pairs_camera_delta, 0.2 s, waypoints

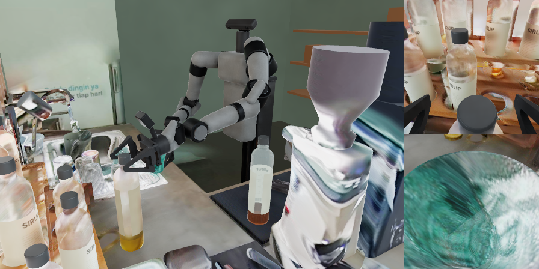R -188 121 1260, -18 71 -68, -98 -7 19, 70. L -213 70 805, -80 34 -49, -58 -27 76, 88. Camera 618, 0 -94 -34

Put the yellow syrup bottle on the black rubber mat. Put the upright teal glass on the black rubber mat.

R: position x=+0 y=+0 z=+0 grip=-40 | L: position x=+11 y=+17 z=+20 rotation rx=-0.5 ry=-0.6 rz=+0.2 grip=+1
